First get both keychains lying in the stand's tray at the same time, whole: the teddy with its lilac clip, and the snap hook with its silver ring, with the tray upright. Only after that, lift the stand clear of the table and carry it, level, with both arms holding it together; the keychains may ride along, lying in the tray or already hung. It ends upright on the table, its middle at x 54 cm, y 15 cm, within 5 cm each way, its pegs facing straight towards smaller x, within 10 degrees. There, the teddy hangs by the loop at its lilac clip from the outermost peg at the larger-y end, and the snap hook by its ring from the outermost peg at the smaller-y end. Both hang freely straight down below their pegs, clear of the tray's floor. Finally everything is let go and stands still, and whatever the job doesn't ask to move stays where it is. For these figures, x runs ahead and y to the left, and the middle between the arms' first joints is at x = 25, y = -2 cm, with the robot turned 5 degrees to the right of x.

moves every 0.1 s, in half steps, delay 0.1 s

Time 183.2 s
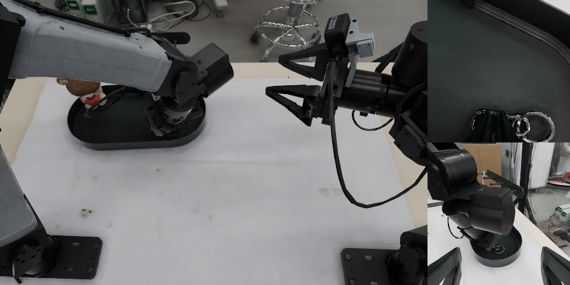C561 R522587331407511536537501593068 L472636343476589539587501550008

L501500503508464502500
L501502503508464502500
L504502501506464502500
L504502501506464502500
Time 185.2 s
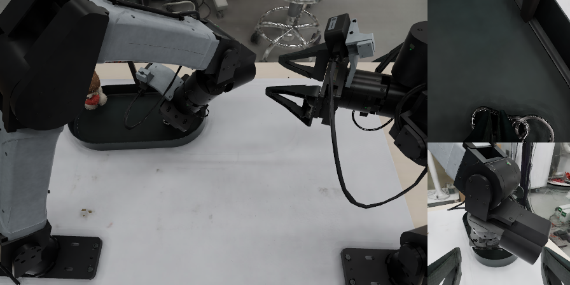C561 R522587331407511536537501593068 L473635344453585524546500589008

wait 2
L501500498
L498498499
L498494499
L498492499
L498486499501502503500
L498480499503502505500
L497474501504504508500
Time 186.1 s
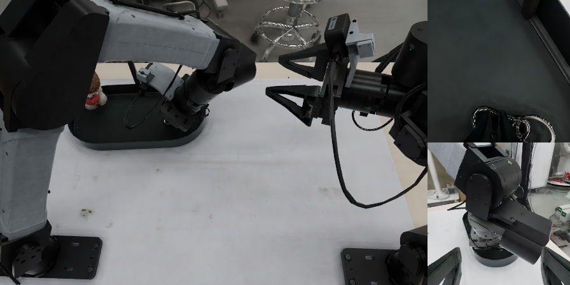C561 R522587331407511536537501593068 L473635343453585522546502589008

L498470506508504509500
L498474508508504507500
L498478508508504507500
L498480508508504507500
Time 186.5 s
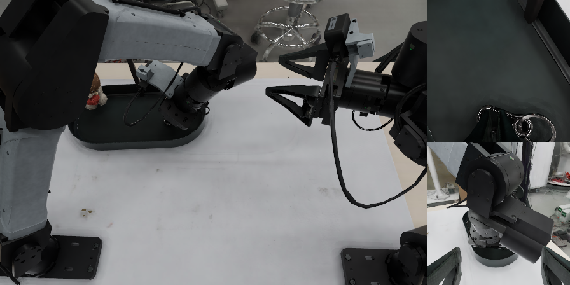C561 R522587331407511536537501593068 L473634343451585521545503589008

L498482508509504505500
L498482508511504506500
L498482508509504505500
L498482508509504505500
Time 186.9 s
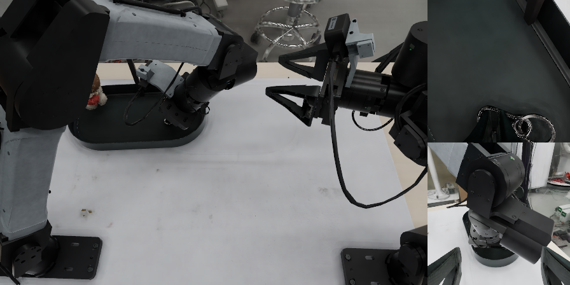C561 R522587331407511536537501593068 L473633343451584523545503589008

L498486506505504504500
L501488504
L501490503
L501492503
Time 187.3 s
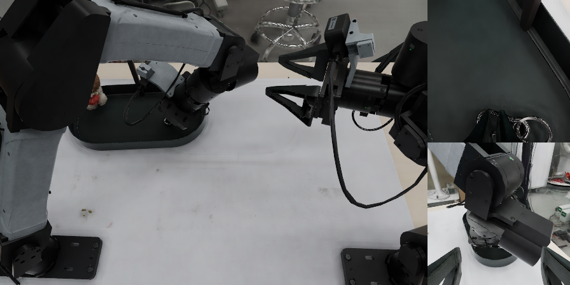C561 R522587331407511536537501593068 L472633344449582525546502589008

L502492501
L502494501
L502494501
L502494501
L502494501
L502494501
hold
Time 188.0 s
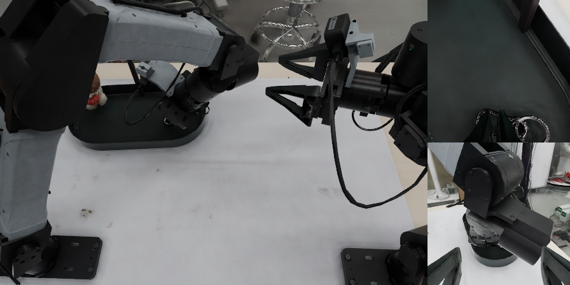C561 R522587331407511536537501593068 L472632344449582525547502588008

hold
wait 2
L500502492499514497500
L498502485497528495500
L493504477495538496500
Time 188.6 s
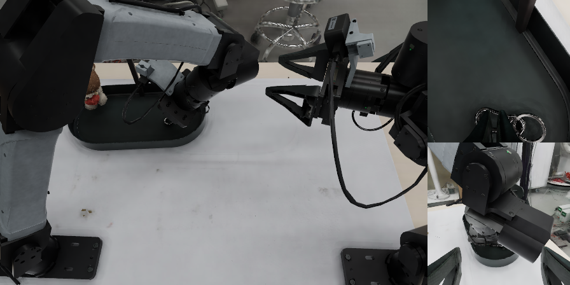C561 R522587331407511536537501593068 L473631344454584529551498586008

L486510471491544501500
L484516470490546505500
L482516469487548507500
L488516473487548507510
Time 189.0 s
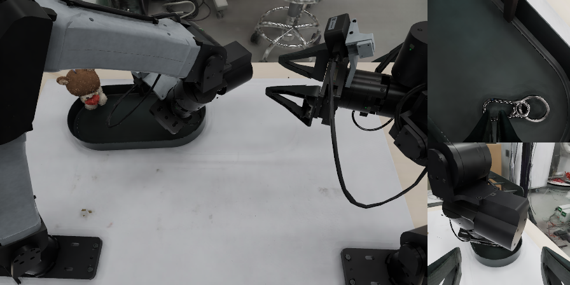C561 R522587331407511536537501593068 L473630341463585537566496575008

L493516475486548504510
L499518477484550503505
L500520475484550505500
L501520477484550505500
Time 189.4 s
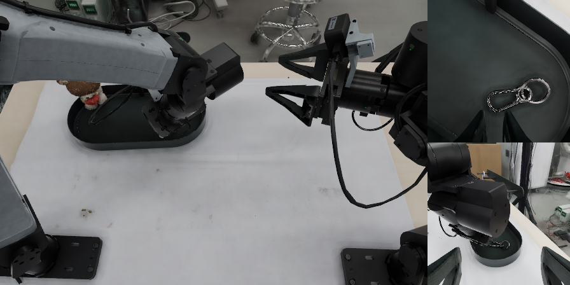C561 R522587331407511536537501593068 L473629339476587542583496555017

L503522476484550505500
L500524479482550505500
L497524482480548502500
L490526491478544504500
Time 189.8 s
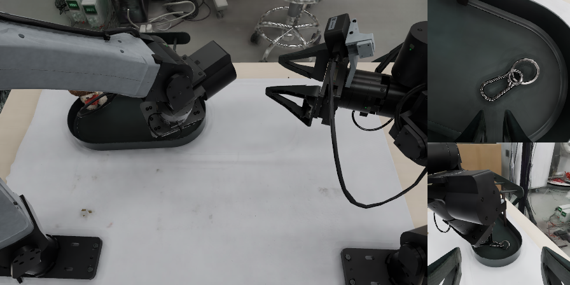C561 R522587331407511536537501593068 L476629338487590543594497533017

L484526497474540502500
L478530504472536502500
L479530506473536500500
L488526505479534500500
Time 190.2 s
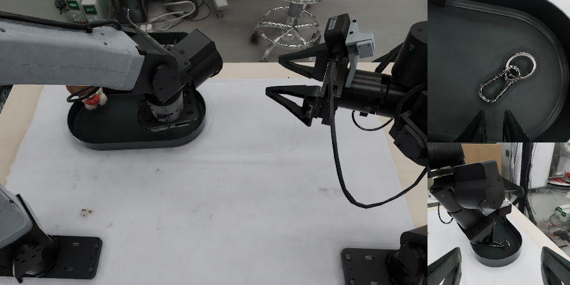C561 R522587331407511536537501593068 L473630340494594534599500517017

L497524503486532498500
L505522504494524498500
L505524504500518500500
L498524499499510502500
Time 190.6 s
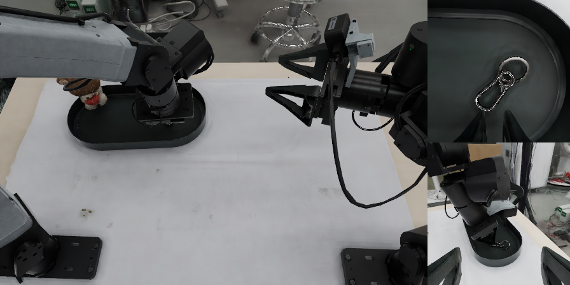C561 R522587331407511536537501593068 L475630342501594533600498503017

L497528497501510504500
L498528499503508505500
L494528498503506505500
L491526495500504506500
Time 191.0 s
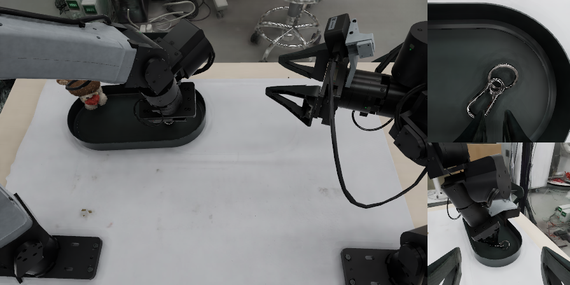C561 R522587331407511536537501593068 L476631344503593536600497500017

L488526492498502508500
L488526492498502506500
L490526493498502506500
L488526492498500506500
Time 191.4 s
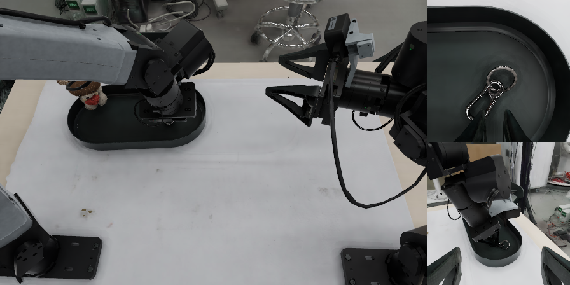C561 R522587331407511536537501593068 L476631344503593536600498499017

L490520491496500505500
L494516494
L497512497
L499512497
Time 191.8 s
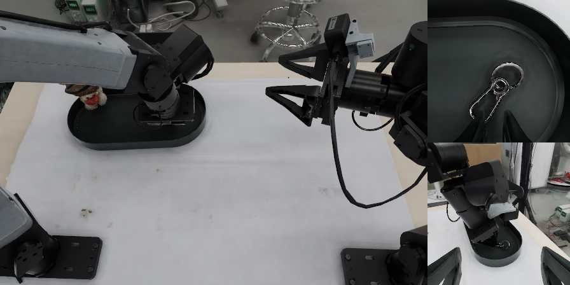C561 R522587331407511536537501593068 L475632343502593536600499499017

L499508497
L499506497
hold
hold
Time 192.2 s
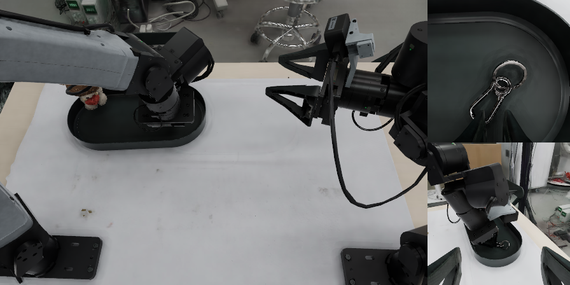C561 R522587331407511536537501593068 L475634343501594535600500499017

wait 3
L501502503
L501504503
L501504504
L501504504
L499504504
L499504504
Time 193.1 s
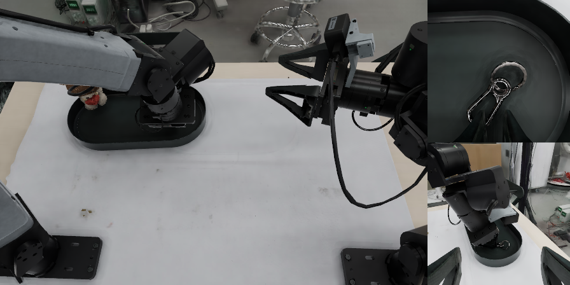C561 R522587331407511536537501593068 L475635343501594535600500499017

L497504503
L497506501
L497506501
L497506501
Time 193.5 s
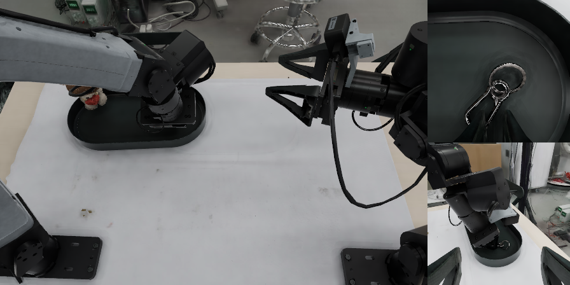C561 R522587331407511536537501593068 L476635343501594535600500499017

L497506501
L497506501
L496506501
L496506501
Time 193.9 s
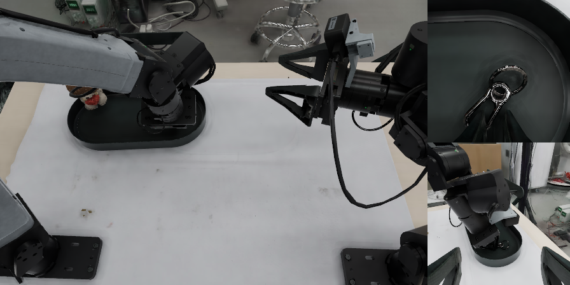C561 R522587331407511536537501593068 L476636343501593535600500499017

L496504501
L496504501
L496504501
L496504501
L500500500
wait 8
L499500502500500500495
L501500503501500498495
L502500501501500498495
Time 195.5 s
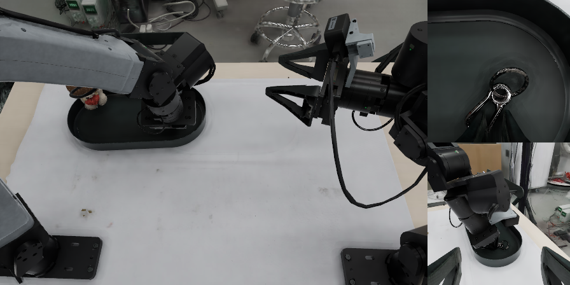C561 R522587331407511536537501593069 L475636344501593536600500499013

hold
hold
hold
hold
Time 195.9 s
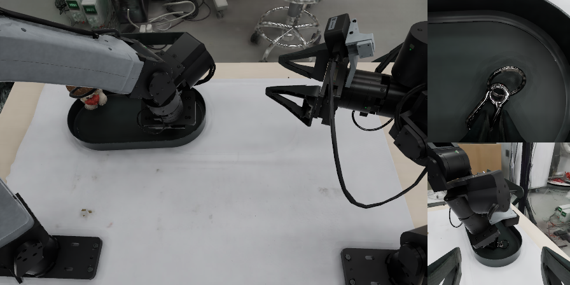C561 R522587331407511536537501593069 L475636344501593536600500499011

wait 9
L499498497
L499498496
L498498493
L498498493
L496500492
L498502493
L498502493
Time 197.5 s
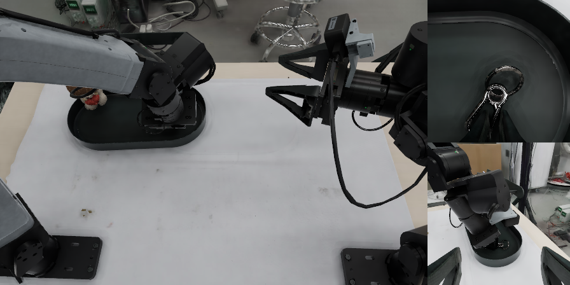C561 R522587331407511536537501593069 L476636344501593536600499498011

L498502493
L498502493499500502495
L498502493499500502495
L498502493499500502495
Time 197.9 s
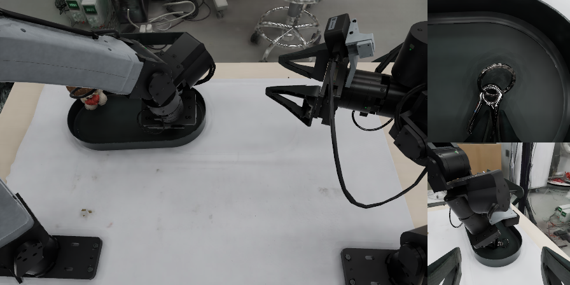C561 R522587331407511536537501593069 L476636344501593536600499499005

L498502493
L498502493
L498502493
L498500493
L498502493497500501505
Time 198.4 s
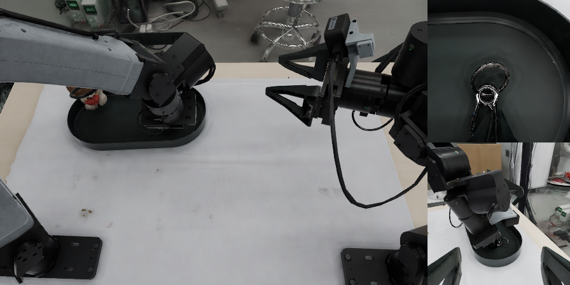C561 R522587331407511536537501593069 L476636344501593537600499499004

L498500493
L499500496
L499500496
L499500496
hold
L499496497
L499494497
L499490497
L499488496
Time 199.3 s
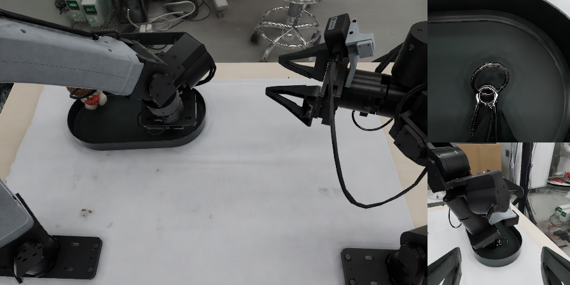C561 R522587331407511536537501593069 L476636343501593536600500499004

L499486497
L501484498
L502484501
L503484503
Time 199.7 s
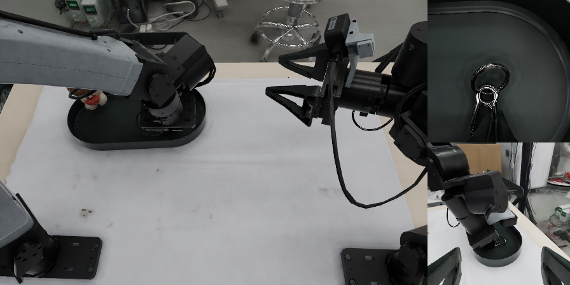C561 R522587331407511536537501593069 L475636341500594534600501498004

L502484507
L502484507
L502484507
L502484507
L503484509
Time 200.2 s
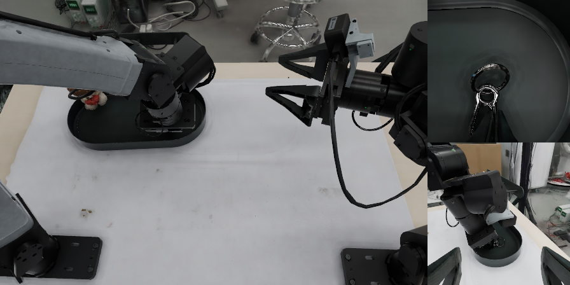C561 R522587331407511536537501593069 L475636341500594533600501498004

L503486511505500497500
L503488511
L501490509
L501492509
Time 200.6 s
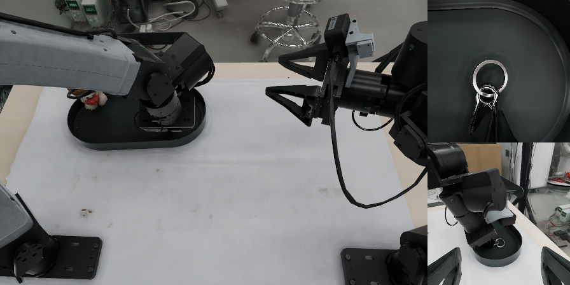C561 R522587331407511536537501593069 L475635341501594534600500498004

L501494509
L501496509
L502496507
L502496507
L502496507
L502496507
L503496505
L503496505
L503496505
L505496504
L505496504
hold
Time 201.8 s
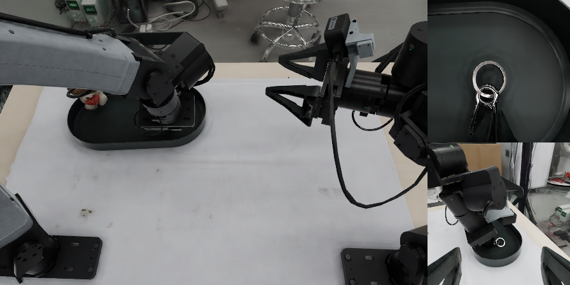C561 R522587331407511536537501593069 L475634342501594535600500498004

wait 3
L492500491500494500500
L486500485497488501500
L481500481502486501500
L476500476506486502500
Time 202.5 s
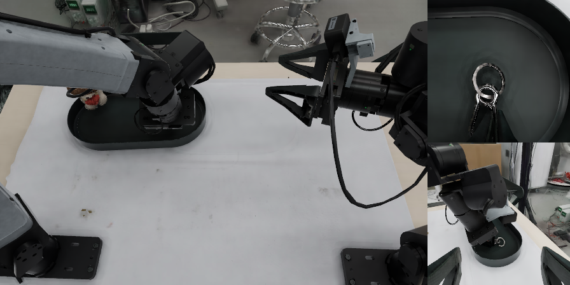C561 R522587331407511536537501593069 L475633342501593536600499501004

L475500473516492503500
L475504471523496505500
L476500469527496508500
L474494469529496509500
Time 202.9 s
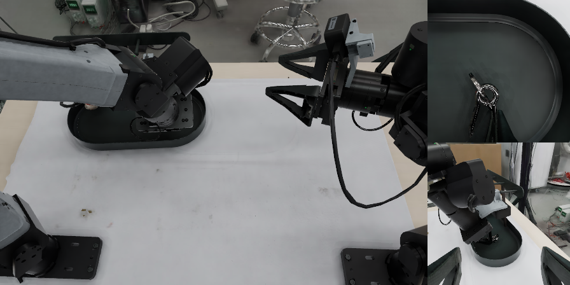C561 R522587331407511536537501593069 L474630340501588548600497502004

L480474462520498509500
L485458455508500509500
L493442450502502507500
L507426452499502502500
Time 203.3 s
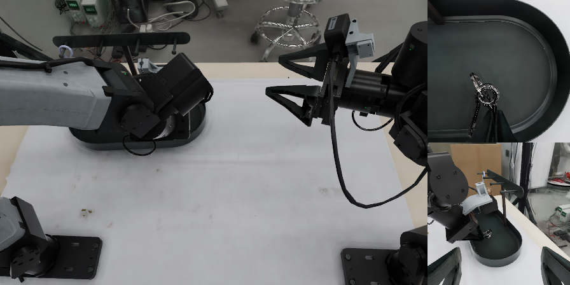C561 R522587331407511536537501593069 L473625334499584554600501500004

L522410465490504497500
L527406475480504496500
L532408485466506494500
L535412488456508494500
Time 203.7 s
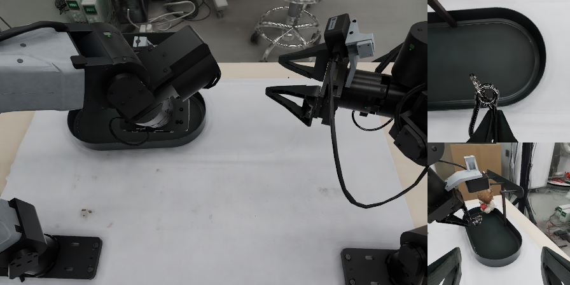C561 R522587331407511536537501593069 L476605328500588547600503496004

L537422491449510496500
L537434491444512499500
L534456500454512498500
L532474512465510497500
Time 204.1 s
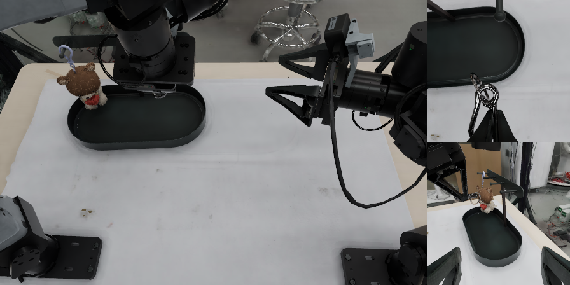C561 R522587331407511536537501593069 L480589330501596526600501493004

L519498512475508499500
L509512511483506501500
L502518507487504502500
L500518508488502505500
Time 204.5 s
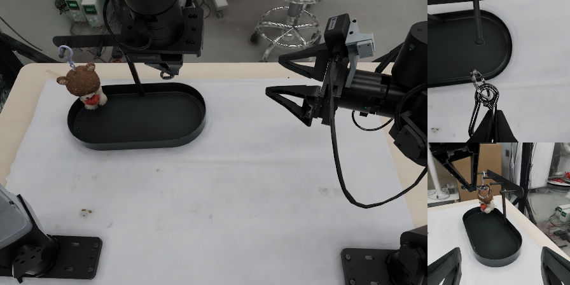C561 R522587331407511536537501593069 L482586333504598521599498490004

L499520510488502505500
L500520508488500505500
L499522502488500505500
L499520496488500505500
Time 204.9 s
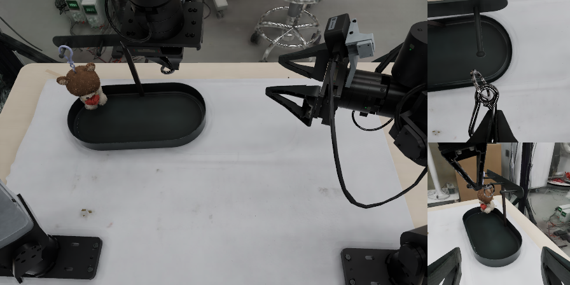C561 R522587331407511536537501593069 L482586335504598520599498490004

L498520493491500503500
L500520494491500503500
L498520493490500505500
L498520493490500505500
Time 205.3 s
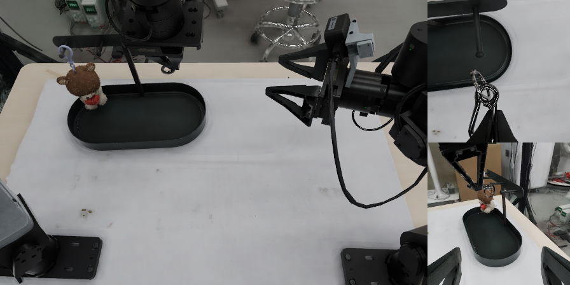C561 R522587331407511536537501593069 L482587335504598519599498490004

L499514497493500502500
L499506497
hold
L497502497
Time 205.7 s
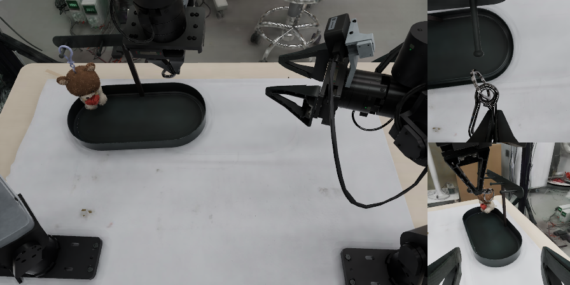C561 R522587331407511536537501593069 L482589335503599516599498490004

L497502497
hold
hold
hold
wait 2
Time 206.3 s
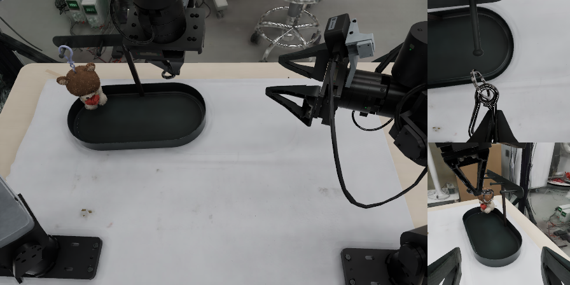C561 R522587331407511536537501593069 L482589335503599515599499490004

hold
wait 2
L502496501503488499500
L504496501505478497500
L508496502508468494500
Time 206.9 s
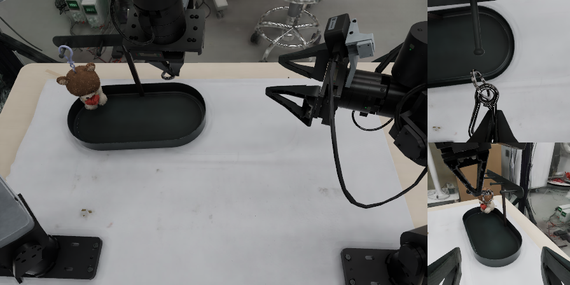C561 R522587331407511536537501593069 L482589335503599515600499492004

L507494504510460495500
L509494505511458493500
L513492506513458492500
L513492506513458492500
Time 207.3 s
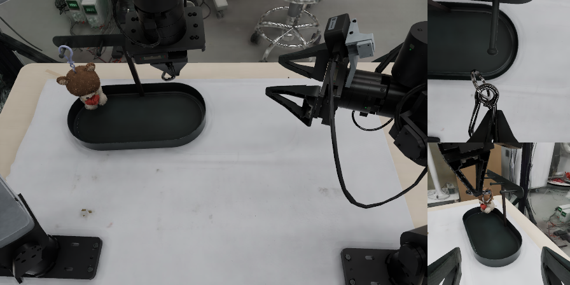C561 R522587331407511536537501593069 L482589335501598518599497512004

L513492506513458492500
L512492508513458492500
L514490509513456492500
L513490511515456492500
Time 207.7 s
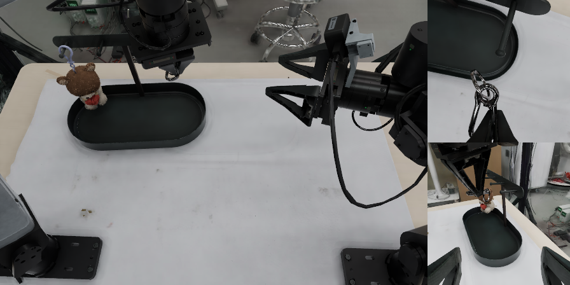C561 R522587331407511536537501593069 L483589335499598521595494531004

L517490512515456492500
L517490514515458492500
L518490516516458490500
L521488519516458490500
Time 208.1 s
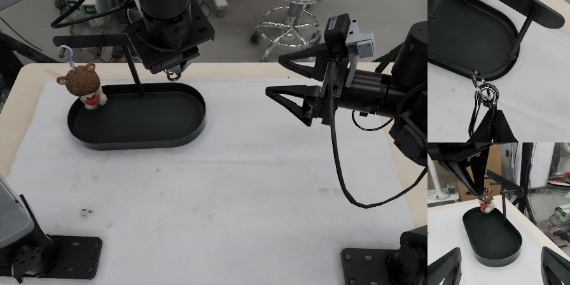C561 R522587331407511536537501593069 L483589334497597525587490549004

L523488522516456490500
L523490522513460492500
L519492521513462493500
L518492522510474495500
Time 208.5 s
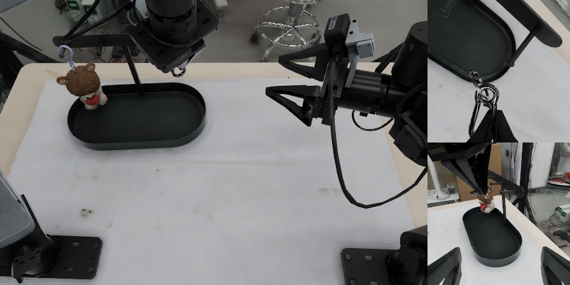C561 R522587331407511536537501593069 L484588336496596529575484564004

L516494522509484497500
L514494517507492498500
L512494514506494500500
L512494514506496500500
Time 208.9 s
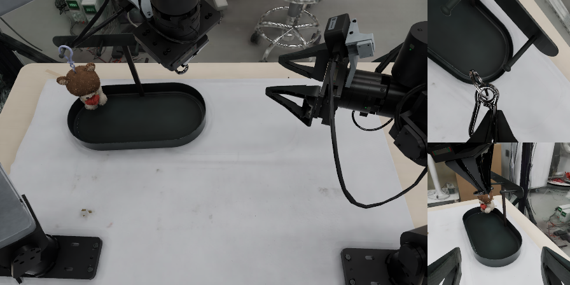C561 R522587331407511536537501593069 L485588337495595530572483568004

L510496514506496500500
L511496512
L511496512
L508498509
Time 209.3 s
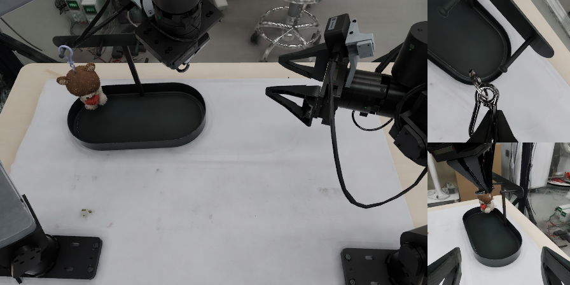C561 R522587331407511536537501593069 L486588339495595531571481568004

L505498504
L504498501
L504498499
L504500499
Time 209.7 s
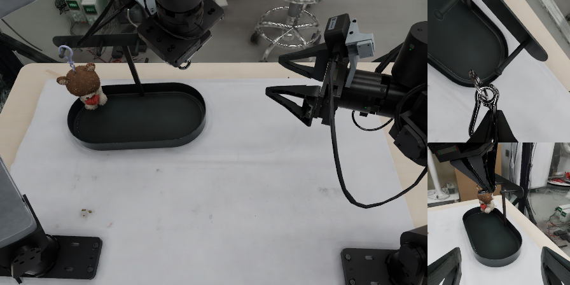C561 R522587331407511536537501593069 L486587339494594532570481569004

hold
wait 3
L501500503
L502500507
L503500511
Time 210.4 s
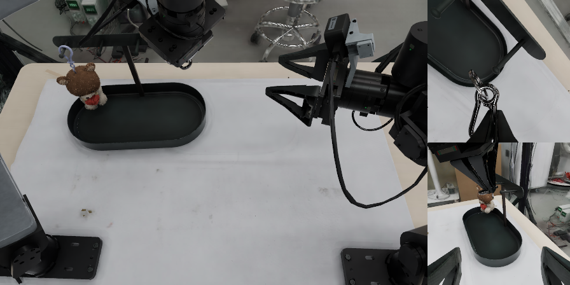C561 R522587331407511536537501593069 L487587339494594533570480569004

L502502513
L499502516
L496502520
L493500521
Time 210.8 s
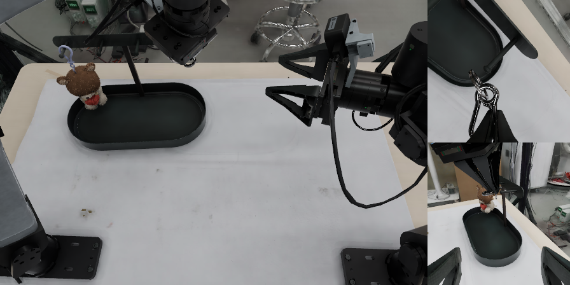C561 R522587331407511536537501593069 L488587341495594533570480568004

L490502524
L490502524
L490502524
L492502518
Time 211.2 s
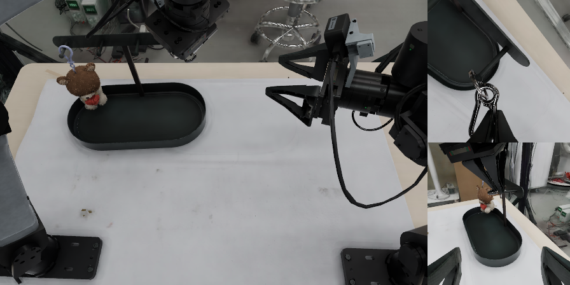C561 R522587331407511536537501593069 L488587344495594533570480568004

L492502518
L492502518
L493502517
L493502510
